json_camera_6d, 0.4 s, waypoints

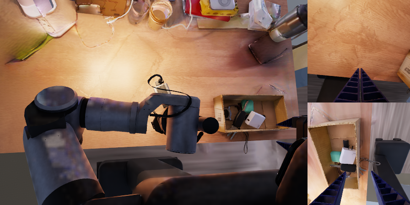R 428 105 827, -28 -1 96, 1 100 1, 57. L 55 55 810, -5 -1 100, 94 -35 4, 5. Camera 862, 22 -12 -97
{"right": {"position": [0.428, 0.105, 0.827], "rotation": [0.959, -0.014, 0.283, 0.012, 1.000, 0.010], "gripper": 0.057}, "left": {"position": [0.055, 0.055, 0.810], "rotation": [-0.347, -0.938, -0.021, 0.937, -0.348, 0.042], "gripper": 0.005}}

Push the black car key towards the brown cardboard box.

{"done": true}
